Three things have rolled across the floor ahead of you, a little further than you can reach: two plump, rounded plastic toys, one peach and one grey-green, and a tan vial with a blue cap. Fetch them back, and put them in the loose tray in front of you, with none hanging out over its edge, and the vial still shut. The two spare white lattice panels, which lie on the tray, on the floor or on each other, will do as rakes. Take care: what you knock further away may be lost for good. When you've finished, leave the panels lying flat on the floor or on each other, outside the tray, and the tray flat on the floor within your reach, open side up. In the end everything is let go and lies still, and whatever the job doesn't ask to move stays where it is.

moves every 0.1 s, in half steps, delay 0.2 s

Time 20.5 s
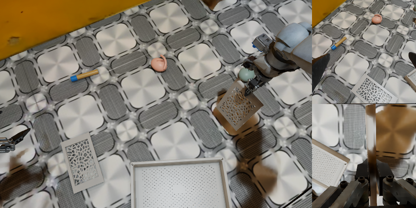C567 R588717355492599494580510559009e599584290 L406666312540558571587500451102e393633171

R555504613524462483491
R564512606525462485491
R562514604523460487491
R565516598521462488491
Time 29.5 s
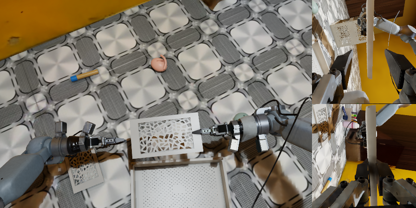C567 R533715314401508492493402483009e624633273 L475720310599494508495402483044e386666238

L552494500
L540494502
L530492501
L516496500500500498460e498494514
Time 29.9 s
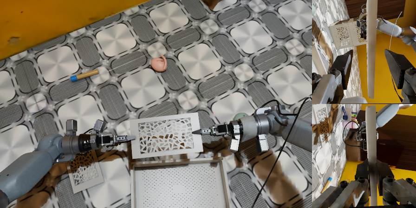C567 R533715314401508492493402483009e624633273 L485719312599493508495402483044e386666241

L508498499500500498460e496492515
L502502496500502500467
L500500500500500500486
L500500500500500500492
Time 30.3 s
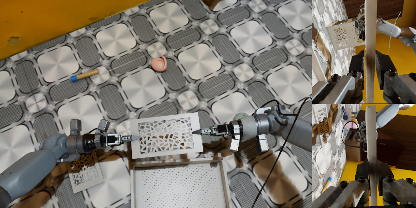C567 R533715314401508492493402483009e624633273 L488718312599492508494402483011e386666242

L500500500500500500492
L500500500500500500492
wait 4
R500500500500500500534
R500500500500500500534
R500500500500500500527
R500500500500500500509
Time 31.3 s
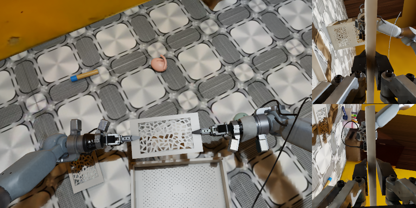C567 R533715314401508492493402483024e624633273 L488718312599492508494402483009e386666242

hold
hold
hold
hold
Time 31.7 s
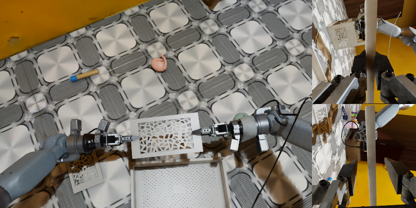C567 R533715314401508492493402483041e624633273 L488718312599492508494402483009e386666242

R514498502 L484500500
R528498503 L470502497
R559504508498506496500 L469510515496494504492
R580508511495508494500e527500467 L481512532491490507492e487478511
R579522520488520485507e537494454 L499508563485482512492e487480513
R562532531482530480507 L515510583480478516492
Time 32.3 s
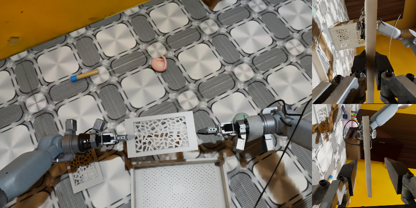C567 R540715315401509494492401485041e626632271 L483719314599494511495401485009e385664242

R551536523478532478510 L525502586479476512492
R547538525475534477506 L523500586481476512492
R544538519476534479509 L525500580481478512492e500494518
R540534520478532478506 L525500578481480512492e501492526
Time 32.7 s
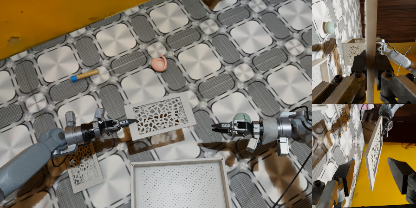C567 R554722321404524513476403502050e633629261 L485722331595508529508400500009e384662244

R540536518478530478508 L525500578483480514492
R538532520480530480506 L523498580483478514492
R538534518480530480509 L527492580481478512492
R538536518478530478506 L527490584481476514492
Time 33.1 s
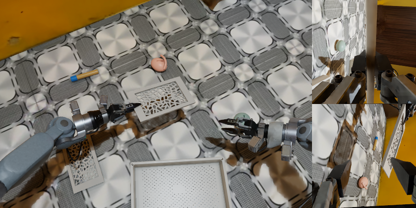C567 R563730327415543530464410526060e639624253 L488725348588523542517403517009e385662248

R540536520478532478508 L527488586481476514492
R541534522478532478506 L531486585481476514492
R542538520477532476509 L530486591482472516492
R543538524477534476507 L530484593480472516492
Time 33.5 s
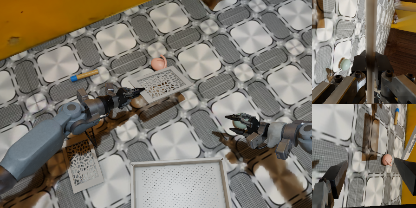C567 R573739332432562541459423549069e641620250 L491726365575541553524410536009e389665254

R543540524475534477510 L533480597478470517492
R541540524475532477507 L530482605478468519492e597540580
R543540525475534475509 L532482609474466521492e619530598
R543540527477534474506 L531482615472462521492
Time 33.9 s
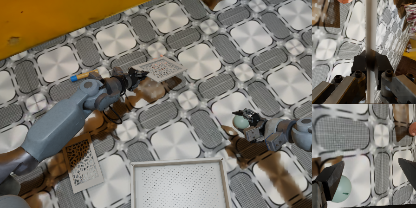C567 R584748336456579542463441572080e640618252 L495726384554560559526421556009e402670268

R541538530477532476509e475520543 L527476616476464523492
R545540529477534476507e471528547 L524484608476466523492
R543538527480534478509 L518490589478470519492
R539536526480530478506 L510494575482474516492e621436577
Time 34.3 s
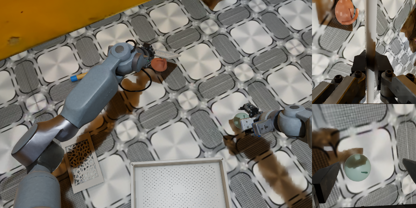C567 R594756341483592535475462589090e635620261 L501724405528578556519438576009e427670289

R532528521484522482506 L503498562486480516492
R526522519489516487500 L505500550485482512492
R521518512491514491500 L498498538489486509492
R517512508493510493500 L495498529491488507492
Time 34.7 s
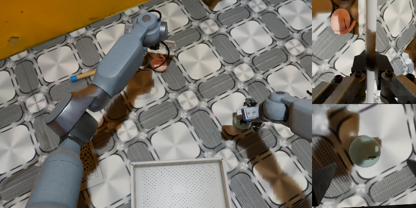C567 R601763346501597524489477597098e628624271 L505722420510587549512450586009e450657304

R509506505496506496500 L494502515494494505492
R502502502 L496500504
hold
hold
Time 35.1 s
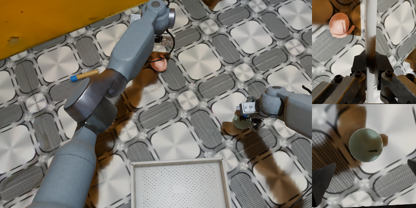C567 R604765347507598519495481598099e624626275 L505722424504589545508455589009e462648309

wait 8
R502516502 L502516500504500500492
R502532502 L502532502508500499492
R506558503 L500568498510500499492
R511578505 L498592498514498500492
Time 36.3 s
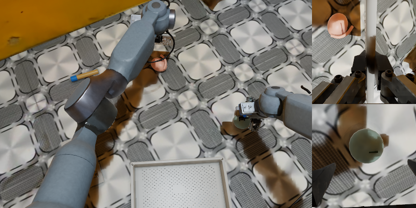C567 R603767347507598519495481598099e623628276 L505723425505588547509453588009e462650308

R513580507 L497598488510498501492
R513572509 L500592478506500499492
R513560513e470560501 L497558474498500498492
R513558513e470560497 L494536464488498499492
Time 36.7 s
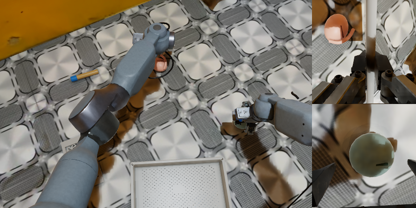C567 R604781348506598519495482598099e617637278 L506739425504584555509445583009e463658304

R511544509 L493500458480498502492
R509532507 L492482449474500503492
R509514507 L494472444480500500492
R506504503 L493476436486498500492
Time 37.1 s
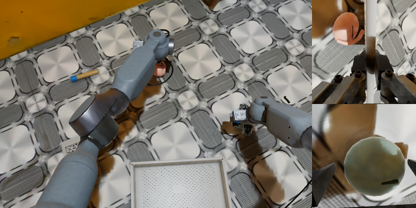C567 R605791350506598519495482598099e612647279 L505745415503589545509455589009e461661302

R504498504 L494490424488500501492
R502498504 L497494418490502501492
R502498504502500500460 L497492418494502499492
R502498504502500500460 L497494418496502498492
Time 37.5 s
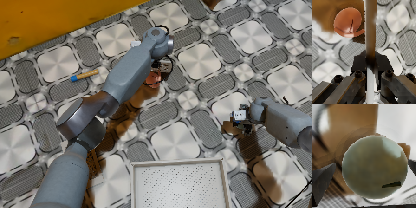C567 R605793350507598519495482598099e610649279 L503741402502594534508466594009e452663301

R502498502500500500460 L497498414
R504498500500500500460 L498500412
R504498502500500500460 L496504410506502499492
R502500502500500500460 L496506410508502499492
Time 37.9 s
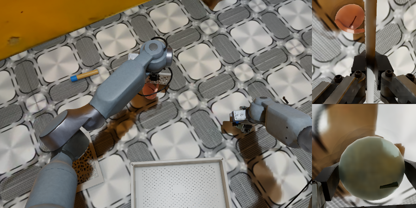C567 R605793350507598519495481598079e610649279 L501740385502595531508469595009e439670294

L498508408508502499492
L498506408508502499492e462546428
L498506408508502497492e478560410
L498508404506500495492
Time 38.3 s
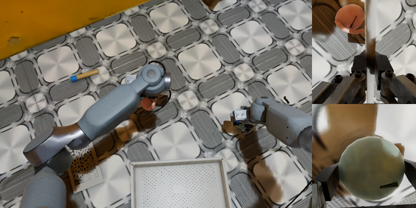C567 R606792350507598519495481598079e610649279 L499741368501593537509463593009e428676283

L494508404506500495492
L496508406506500497492
L494508412504500498492e497542398
L499506420504500496492e500534403
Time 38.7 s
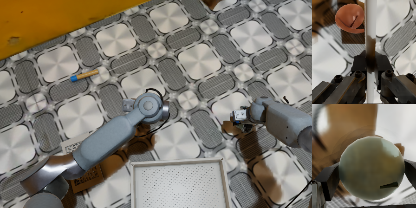C567 R606792351507598519495481598079e610649279 L498743351502591542510458590009e425687265

L500504442
L502502460502500498492
L498498484e512514462
L497500492e513512472
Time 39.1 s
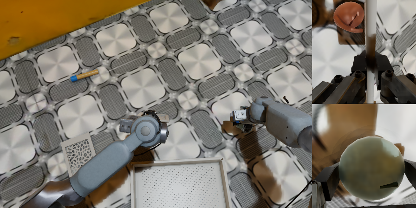C567 R606792351507598519495481598079e610649279 L497744337503590544509456589009e424693250

hold
hold
hold
hold
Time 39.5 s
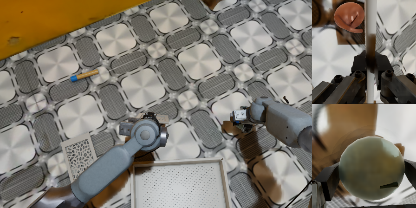C567 R606793350507598519495481598079e611648279 L497744336503589545509455589009e426694246

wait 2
R500484496 L495494513
R499466494 L491488527
R501434492 L478472557e533510506
R498414486 L468462574e542510516
R476418462 L445462582500492498492
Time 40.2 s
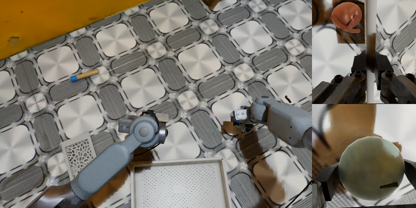C567 R605788349507598519495481598079e614645278 L496742339504589545510455589009e426694248

R457432438 L421464587498490498492
R434462407e553476448 L398468583496490500492
R424480394e544498445 L392472576496488502492e484482538
R411494385 L389476570496488502492e484482536
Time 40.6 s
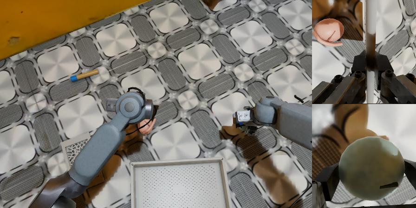C567 R602774340508598519496481598079e624633272 L485735354504590543506457590009e429693254

R413498385 L393476568494488501492
R419498386 L387476569494486501492
R423498386 L389476570496486500492
R435498402 L389480568496488500492e461456549
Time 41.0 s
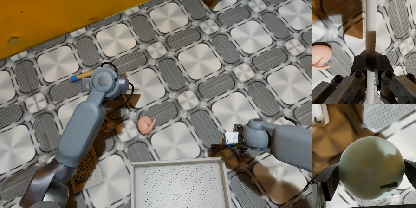C567 R587772319508598520496480598079e630633265 L464730368500592540500460592009e424689262

R447500419 L389482568494488501492e459450553
R467494439502494496490e440440595 L383486569494486503492
R467496435500496496490e440460577 L389492568494486501492
R459496420 L389498566494484499492
